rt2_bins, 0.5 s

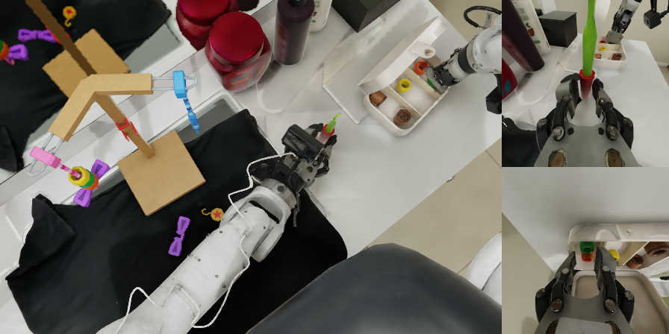R 294 -571 36, 22 2 -97, -13 99 -1, 35. L 332 -285 63, 26 -95 -18, -96 -27 3, 21. Camera 211 -7 980, 17 -13 -98, -61 -79 0

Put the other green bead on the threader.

0 128 129 121 128 128 128 182 128 128 128 128 128 128 255
